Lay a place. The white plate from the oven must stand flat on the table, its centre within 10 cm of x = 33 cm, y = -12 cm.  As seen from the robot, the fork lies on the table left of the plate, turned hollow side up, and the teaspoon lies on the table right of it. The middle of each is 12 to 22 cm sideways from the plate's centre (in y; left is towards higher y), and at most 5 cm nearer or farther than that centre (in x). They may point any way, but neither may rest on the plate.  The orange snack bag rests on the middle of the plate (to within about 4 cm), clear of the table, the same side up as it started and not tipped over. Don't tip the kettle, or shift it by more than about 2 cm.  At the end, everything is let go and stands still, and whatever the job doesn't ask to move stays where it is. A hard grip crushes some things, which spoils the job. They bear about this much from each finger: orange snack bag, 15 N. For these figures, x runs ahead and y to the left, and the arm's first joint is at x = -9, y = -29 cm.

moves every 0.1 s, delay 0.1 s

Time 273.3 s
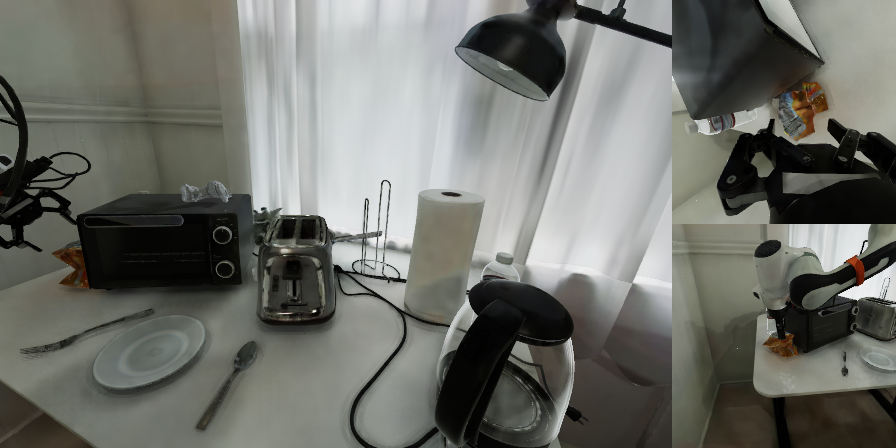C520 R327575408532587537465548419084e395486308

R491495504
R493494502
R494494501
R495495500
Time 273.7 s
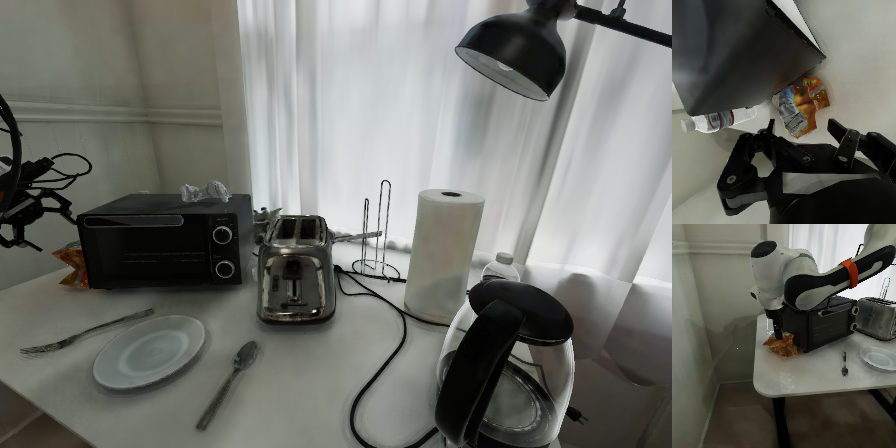C520 R326575410532587537464547419084e392489308

R496497500
hold
hold
R502502501
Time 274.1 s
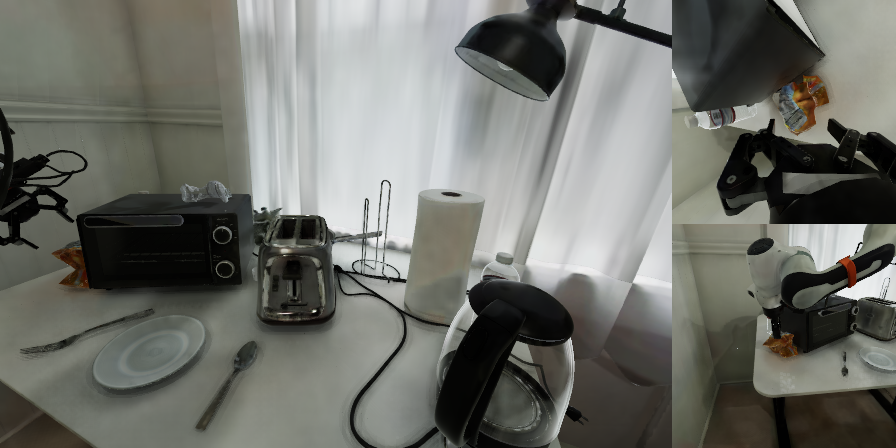C520 R324573410532587537464547419084e390489307

R502502500
hold
hold
hold
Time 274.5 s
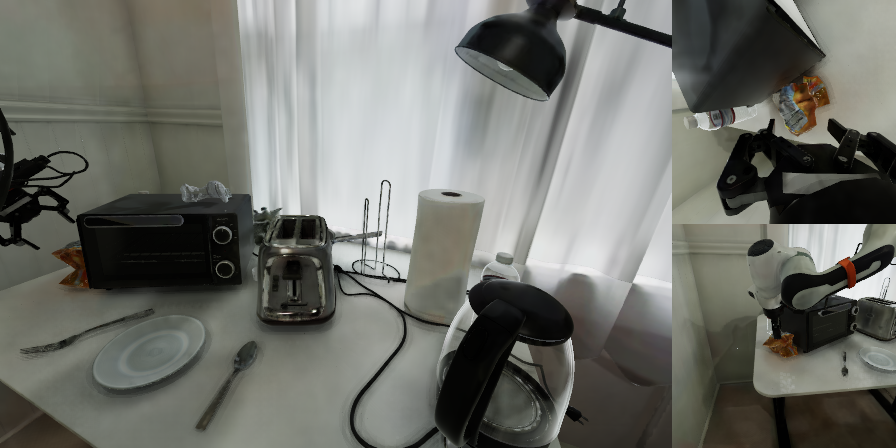C520 R325574410533587537464547419084e390490308

hold
R503508504
R507517508
R510526513
R510530516500498501500
R506524515
R504520514501498502500
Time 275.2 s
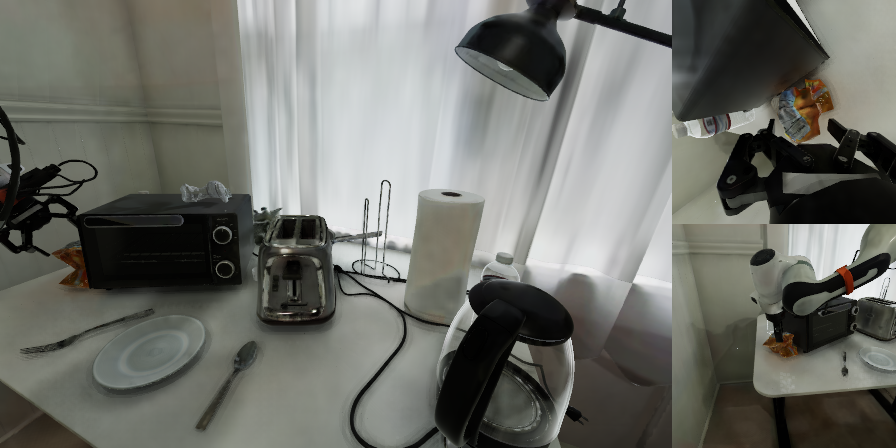C520 R328580412533587535464547419084e391492308

R503515513502498502500
R502513513502498502500
R502511512502498501500
R501509511
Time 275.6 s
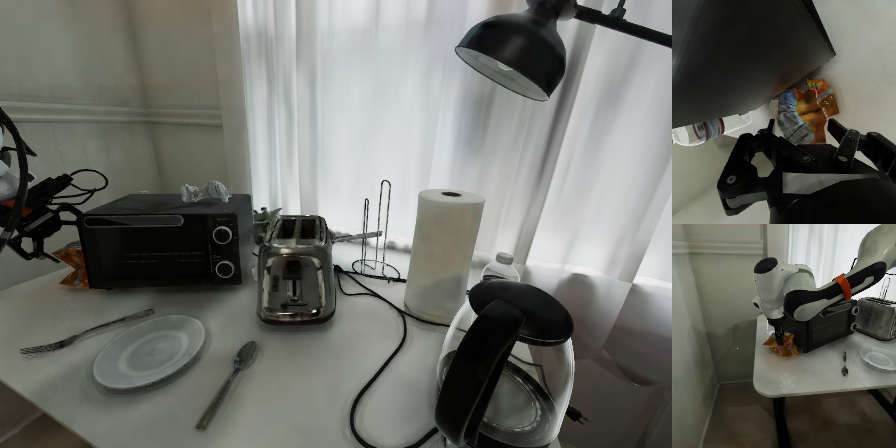C520 R330585414532588535464546418084e391495309

R500509510
R500509510502498501500
R499508510503498501500
R499507510503498501500
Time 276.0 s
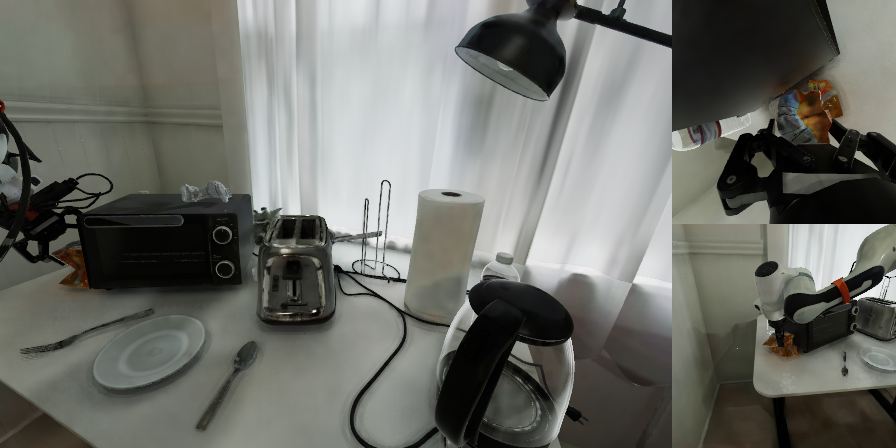C520 R331588415532588535464545418084e391497310

R500507510503498500500
R499505509503499500500
R499503508503499500500
R497501508503498500500
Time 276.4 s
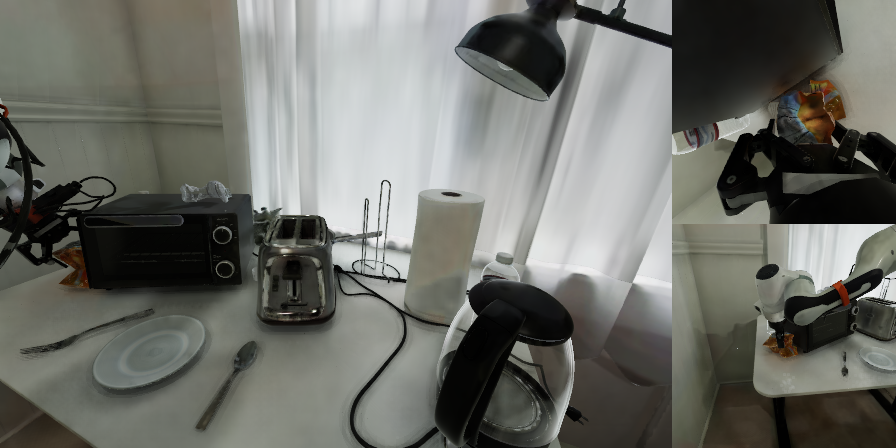C520 R332590416532588535464545418084e391498310

R497500507503498500500
R497500507503498500500
R497500507503498500500
R498500506503498500500
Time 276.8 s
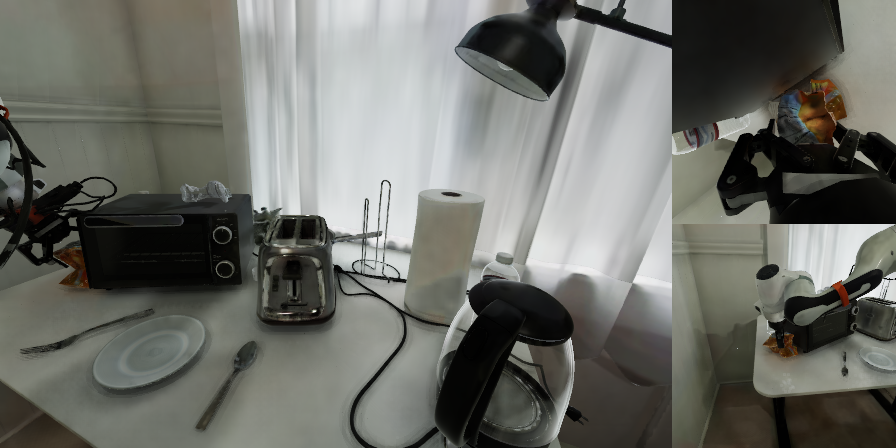C520 R331590416531588535464545418084e391499310

R499501505
R499500503
hold
hold
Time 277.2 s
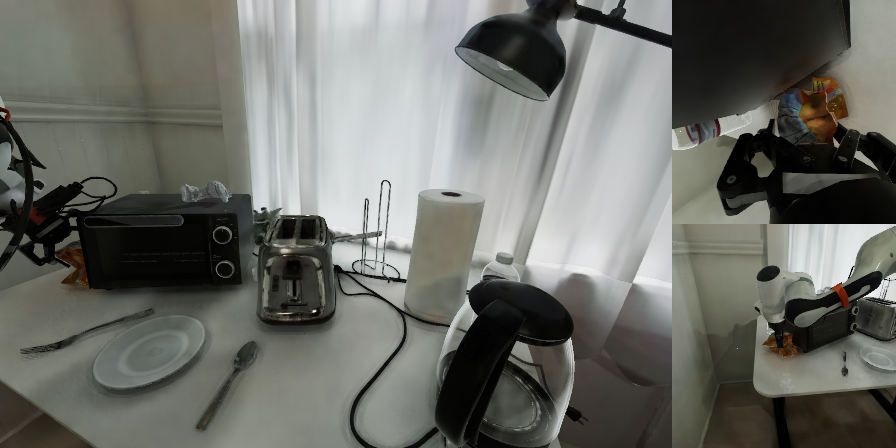C520 R331590418531587537466547419084e391499310

hold
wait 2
R500500499500501500488
R501500499500501500488
R501500499500501500490
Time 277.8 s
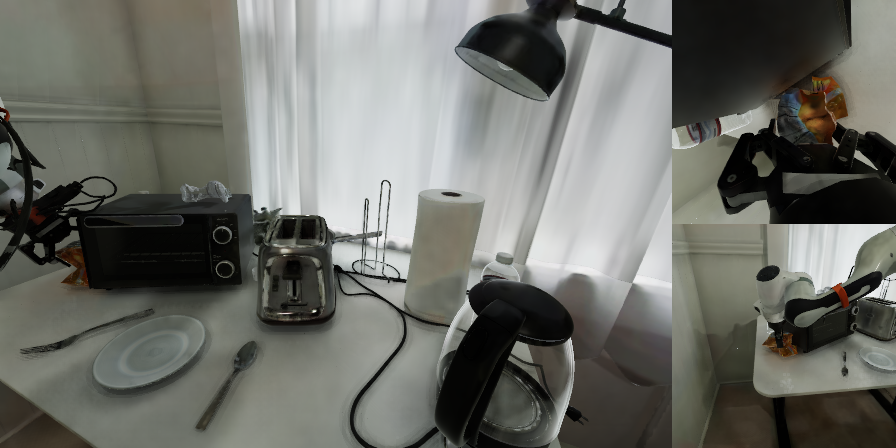C520 R331590418531587538466547419077e391499310

R502502499
R502502498
R501502498
R501502498
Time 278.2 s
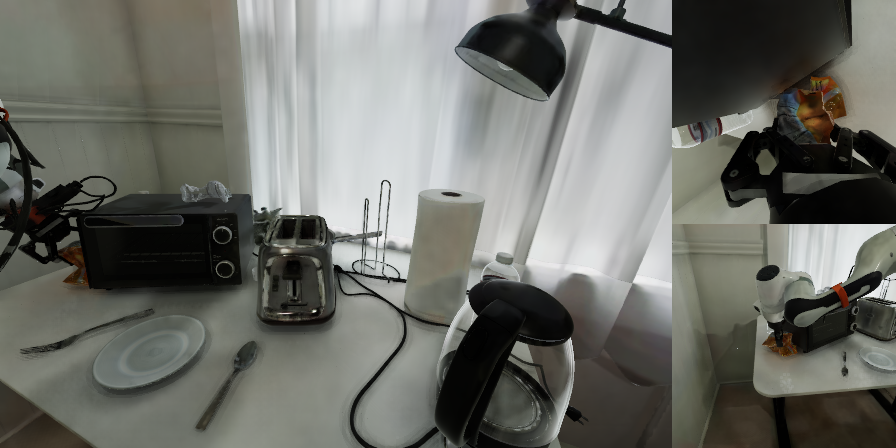C520 R331589418531587538466547419072e391499310

R501502498
R501502498
R501501498
R501501498
R501501498
R501501498
R501501498
R501501498
R501501498
R501501498
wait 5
R497489496
R494478493
R491467490
R488457488
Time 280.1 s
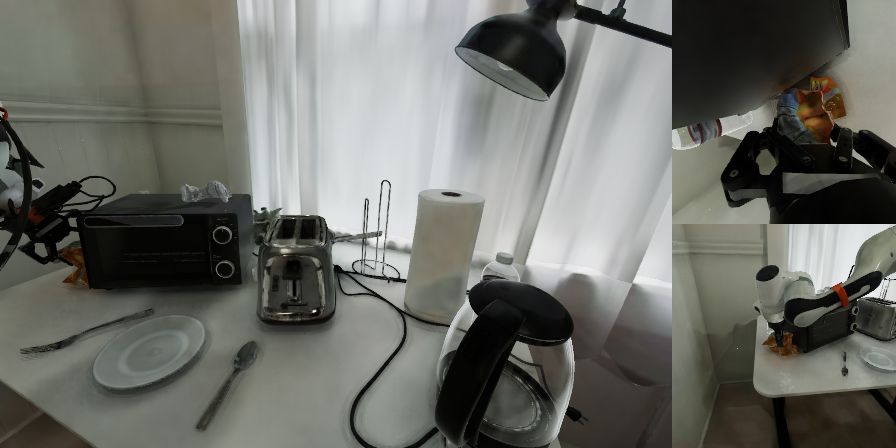C520 R331589417532587537465547419072e391498310

R489460492
R493467495
R496478498
R497485499
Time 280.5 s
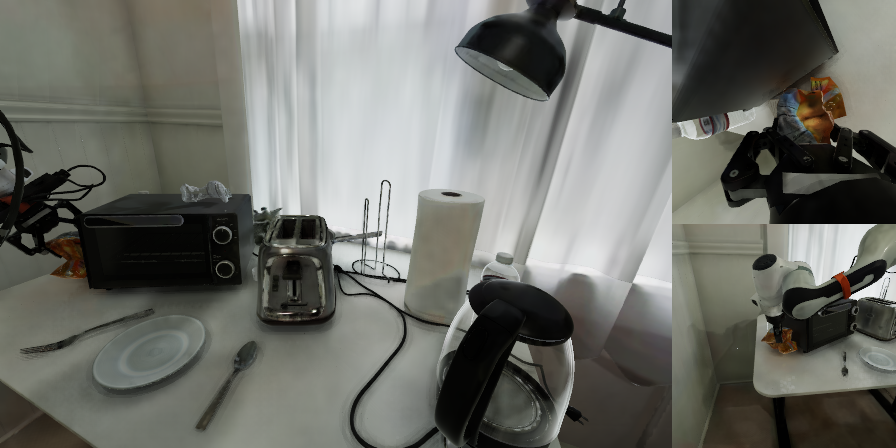C520 R328582415532587537465547419072e390494309

R498488500
R498487501
R498487501
R498489501
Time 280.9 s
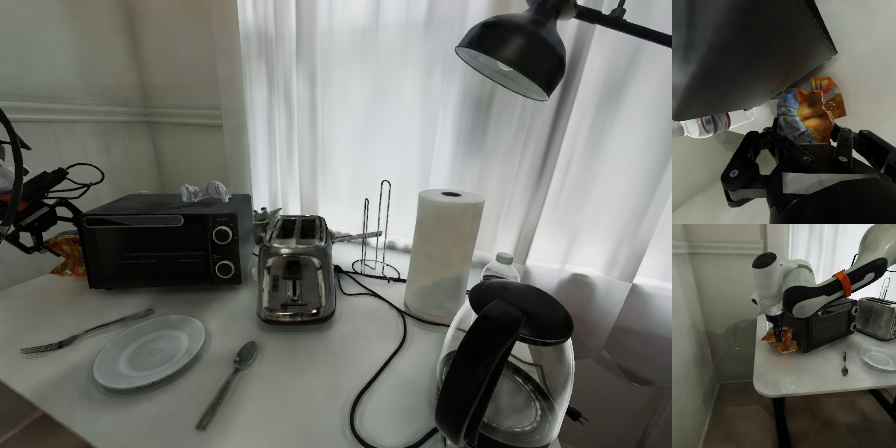C520 R328581415532587537465547419072e390493309

R499494500
hold
R501502500
R501503500
